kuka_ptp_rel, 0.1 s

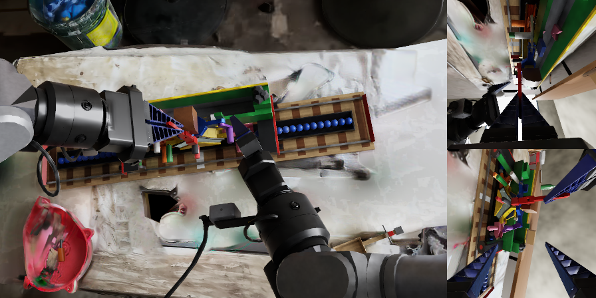R joints -39 -58 97 -113 59 55 -63, 353 -112 152, 77 48 -41, 35 21 91, 103. L joints -43 45 -47 -105 -112 -56 117, 363 -3 187, 13 -57 -81, 98 19 3, 8. Camera 142 -205 855, 26 17 -95, 3 -99 -17

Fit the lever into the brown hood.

R: GRIP(103.4)
L: PTP_REL {A1 -0.03, A2 -0.08, A3 0.00, A4 -0.04, A5 0.01, A6 -0.03, A7 -0.02}
L: GRIP(0.0)
